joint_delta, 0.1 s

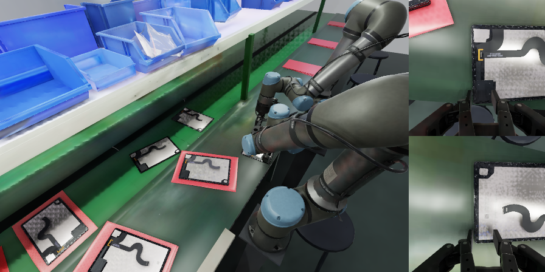R joints -48 -79 -152 -35 93 -147, 289 -200 24, -2 9 -100, -16 98 10, 39. L joints -128 -84 -147 -36 85 -48, 153 -13 26, 1 -11 -99, 16 -98 11, 39. Camera 18 680 790, 43 -58 -69, -80 -60 0

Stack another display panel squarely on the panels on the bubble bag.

R501482493525500501499 L498481494524500497499
